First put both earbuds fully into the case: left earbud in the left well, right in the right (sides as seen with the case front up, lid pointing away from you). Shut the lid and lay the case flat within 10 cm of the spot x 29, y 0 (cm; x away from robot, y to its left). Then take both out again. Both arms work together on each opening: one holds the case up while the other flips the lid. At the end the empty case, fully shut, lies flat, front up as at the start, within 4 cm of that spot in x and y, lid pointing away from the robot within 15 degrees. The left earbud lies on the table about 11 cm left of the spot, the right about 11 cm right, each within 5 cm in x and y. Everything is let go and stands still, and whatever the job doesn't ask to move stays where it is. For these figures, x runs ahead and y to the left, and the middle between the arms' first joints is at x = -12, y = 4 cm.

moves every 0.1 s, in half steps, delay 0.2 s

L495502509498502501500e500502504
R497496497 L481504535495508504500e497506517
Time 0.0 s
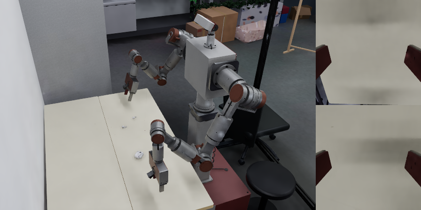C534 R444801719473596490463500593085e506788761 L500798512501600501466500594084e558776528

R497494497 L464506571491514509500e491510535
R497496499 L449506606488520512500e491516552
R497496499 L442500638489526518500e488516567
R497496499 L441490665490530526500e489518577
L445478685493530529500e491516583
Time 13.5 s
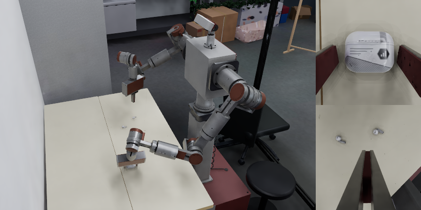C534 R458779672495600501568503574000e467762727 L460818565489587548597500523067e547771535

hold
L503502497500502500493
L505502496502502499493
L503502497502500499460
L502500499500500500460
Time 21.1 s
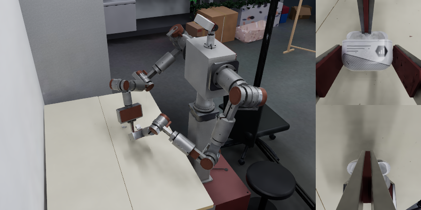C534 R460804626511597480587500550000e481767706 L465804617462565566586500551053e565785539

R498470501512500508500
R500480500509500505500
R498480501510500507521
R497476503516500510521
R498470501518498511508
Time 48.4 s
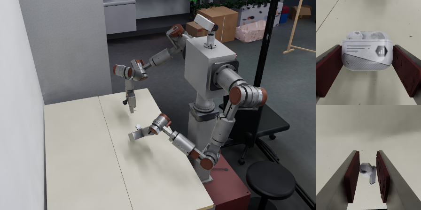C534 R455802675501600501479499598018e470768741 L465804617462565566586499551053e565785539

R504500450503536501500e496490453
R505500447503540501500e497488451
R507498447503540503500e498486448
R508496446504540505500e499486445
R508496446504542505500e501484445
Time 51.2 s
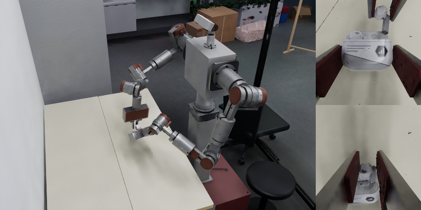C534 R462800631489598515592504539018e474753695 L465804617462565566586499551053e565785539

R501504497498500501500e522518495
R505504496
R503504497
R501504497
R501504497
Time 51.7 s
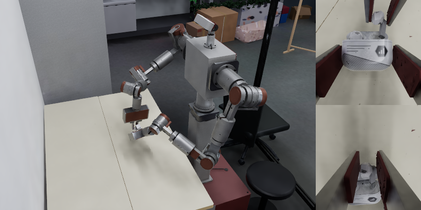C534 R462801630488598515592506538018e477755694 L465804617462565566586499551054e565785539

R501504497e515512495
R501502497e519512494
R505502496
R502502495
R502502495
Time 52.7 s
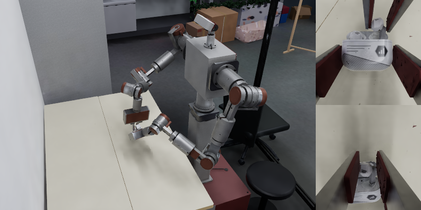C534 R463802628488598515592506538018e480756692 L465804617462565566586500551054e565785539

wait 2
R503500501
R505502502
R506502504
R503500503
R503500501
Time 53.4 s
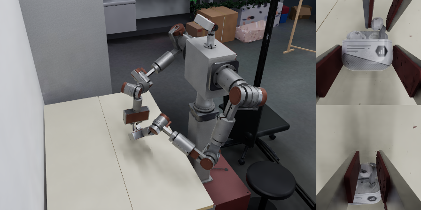C534 R463802628488598515592506538018e481757692 L465804617462565566586500551054e565785539

R504500498
Re514508496
R502502499e514510496
R503502497
R502500495
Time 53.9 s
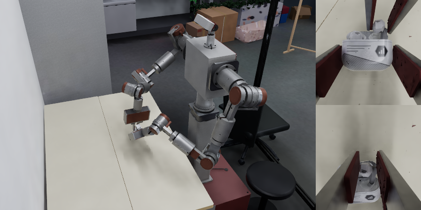C534 R464802628488598515592506538018e482758692 L465804618462565566586500551054e565785539

R502500495
R502502495
R500502496
R501500497
R503500497
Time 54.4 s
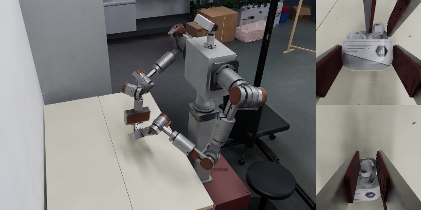C534 R464803627488598515592506538018e483758691 L465804618462565566586500551054e565785539

R502500495
R500500496
Re510506498
Re510506498
hold
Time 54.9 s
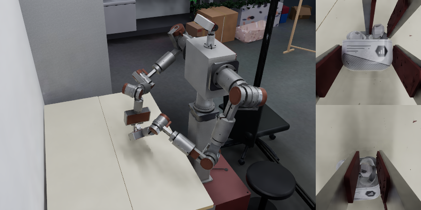C534 R464803627488598515592506538018e484757690 L465804617462565566586500551054e565785539

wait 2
R501500497
R503500497
R504500494
R502500495
R502500495
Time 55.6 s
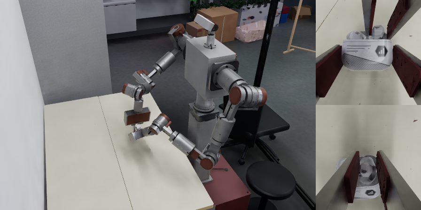C534 R464803626487598515592506538018e485758689 L465804617462565566586500551054e565785539

R503500497
R503500497
R502500495
R502502495
R502500495
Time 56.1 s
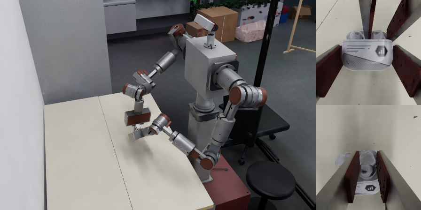C534 R465803625488598515592506538018e485757688 L465804618462565566586499551054e565785539

R502500495
R502500495
R503500497
hold
hold
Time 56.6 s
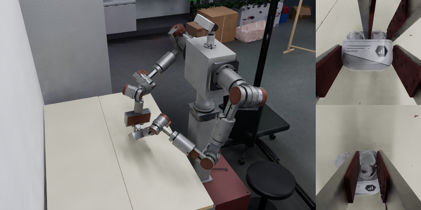C534 R465803624488598516592505538018e486757688 L465804617462565565586500551054e565785539

hold
R499500498497500499514
hold
R502492499500500500496
R502484499500500500494
R504478498
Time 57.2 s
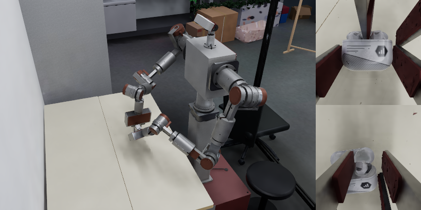C534 R466803624489598515592505538028e485757688 L465804617461565565586499551054e565785539

R503472497
R501482497
R493486503
R485482507
R489486505
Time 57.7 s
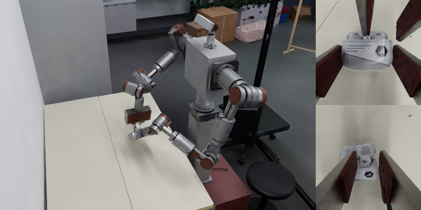C534 R466798623488598514592505538024e485755687 L465804617461565566586499551054e565785539

R496496502
hold
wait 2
R491498504495492494495
R485498507489484490495
R483500510488482488494
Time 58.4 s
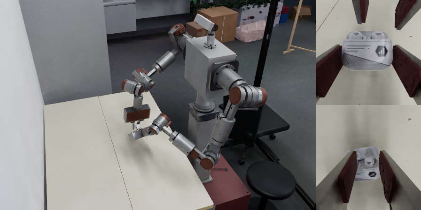C534 R464796624489599513592505539023e483754688 L465804617461565566586499551054e565785539

R483500512487482486494
R482506513478490486494
R482514515473498484494
R490514511482500489495
R493514510481500487495
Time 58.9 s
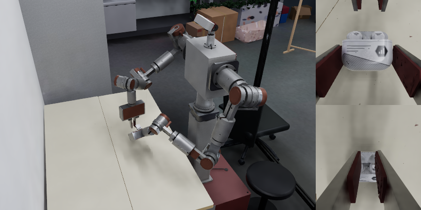C534 R460796626500600497586501551014e479759697 L465804617461565566586499551054e565785539

R494518507472500482495
R492524510468502482495e522550554
R495526509468502482495
R499528507472502482500
R498528505476500485500
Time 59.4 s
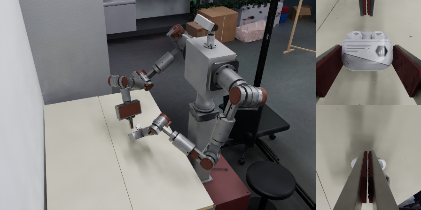C534 R458800628515595473586502551000e481769710 L465804617462565566586499551054e565785539

R497526503481500487500
R502526499480500485507
R505526496475500483500
R503522497481502487500
R507518490482502489500
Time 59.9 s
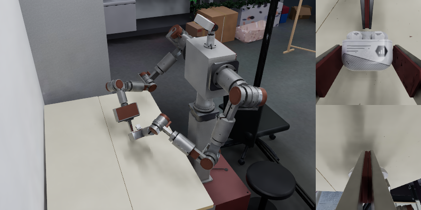C534 R458807628527584452586501552000e487776719 L465804617462565566586499551054e565785539

R510516484476500487500
R508514490484500490500
R508508488493500494500
R510504484494500496500
R510504484494500496500
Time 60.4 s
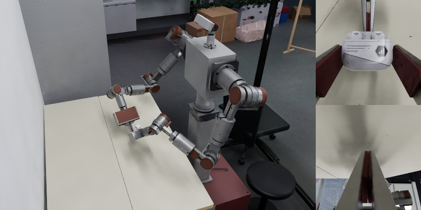C534 R460811626535572440586501551000e492781722 L465804617462565566586499551054e565785539

R507496490500500500500
R501488497506500504500
R498484501512500508500
R499484503518500511500
R499482503522500514500
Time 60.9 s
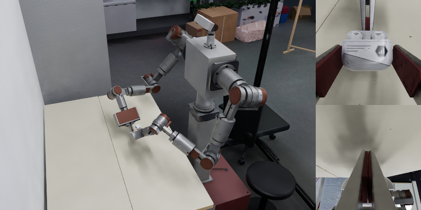C534 R461811624535572440586501551000e492780721 L465804617461565566586500551054e565785539

R498480501522500514500
R499480498522500514500
R501482497524500513500
R501484497524498513500
R501482497524498515500
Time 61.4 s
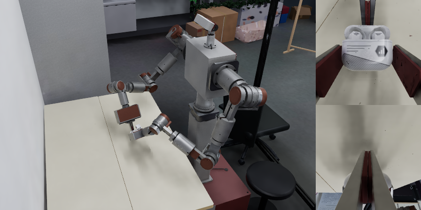C534 R460807625525587457586500550000e487776716 L465804617462565565586500551054e565785539

R499490498513500509500
R501496497
hold
hold
hold
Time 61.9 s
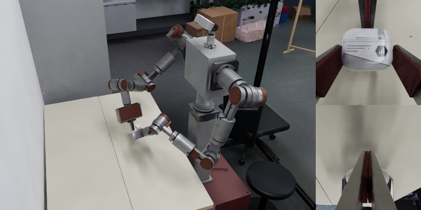C534 R461804625518593468586501551000e483770709 L465804617461565566586500551054e565785539

R495490513511498506500e488486492
R480466544532498518500e463460477
R464442567548500529500e449440466
R465444558538502527500e459446472
R483470525517500512500e482474489
R495494504
hold
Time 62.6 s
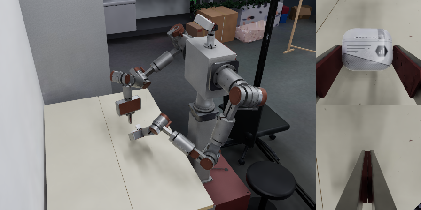C534 R455794635502600494586501552000e476762705 L465804617461565566586500551054e565785539

hold
hold
L502520504490500493490e484494507
L501558508468502477490e441474525
L500574500448502468490e408456539
L495548489455502479490e423460533
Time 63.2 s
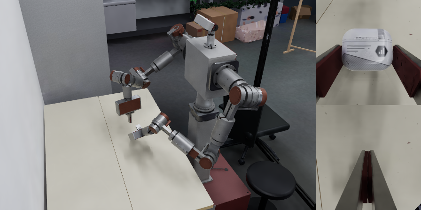C534 R455794636502600495586501551000e476761704 L466808618465571562586498551054e562784540

L494514492480502494490e465480516
hold
hold
hold
hold
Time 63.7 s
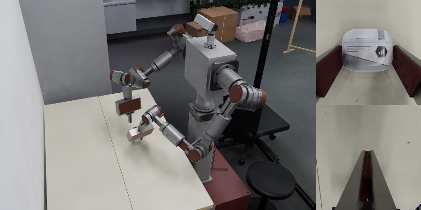C534 R455794636502600495586501551000e476761704 L465816618476587543587499550054e550778546

L501506502
L501510502499498498490
L500510500
L500508500
L500508500
L500506500
hold
L500502500
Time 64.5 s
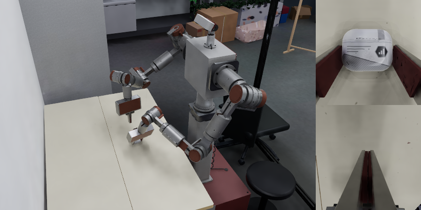C534 R455794636502600495586501551000e476761704 L465818617476587543586499551054e550778546

L501502502500500500514
L501500502500500500513
L500500500500500500509
hold
hold
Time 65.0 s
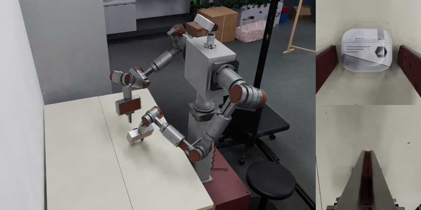C534 R455794636502600495586501551000e476761704 L465818617476587543586499551067e550778546

hold
L500488500
L500476500
L500472500
L498472501
L498478501
L500490500
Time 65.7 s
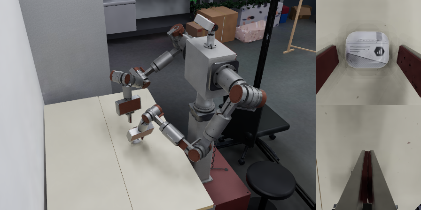C534 R455794636502600495586501551000e476761704 L465814617476587542586499551067e549777546

hold
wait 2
L500506500
L500510500501500502500
L500510500
L500510500
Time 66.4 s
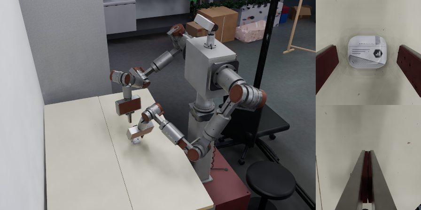C534 R455794636502600495586501551000e476761704 L465812618476587543586499551067e549777546

L499510498
L500510500501500502500
L500506500
L502506499
L500506500
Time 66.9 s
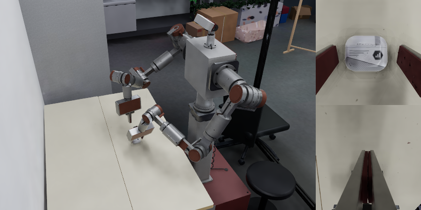C534 R455794636502600495586501551000e476761704 L465815618475586543586499551067e550778546

L500506500
L499504498
L500504500
L500506500
L500506500
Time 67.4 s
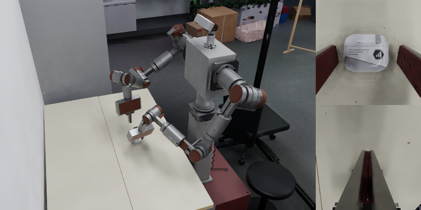C534 R455794636502600495586501551000e476761704 L465816618475586544586500551067e551778546

L500504500
L500504500
L500506500
L500506500
L499504498
